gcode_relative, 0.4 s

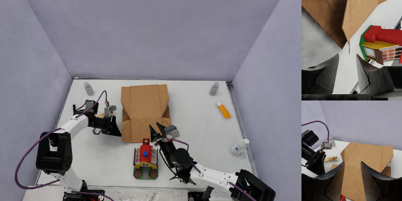R 275 -35 249, 87 44 20, 47 -88 -10, 32. L 309 163 73, 12 -77 -62, -37 -62 69, 36. Camera -86 -35 980, 56 2 -83, 2 -100 -1

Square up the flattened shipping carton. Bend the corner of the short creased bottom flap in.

T1 G91 G1 X43.2 Y-10.8 Z-6.5 A4.4 B6.1 C2.6 S32.1
T2 G91 G1 X0.0 Y0.0 Z0.0 A0.0 B0.0 C0.0 S35.7
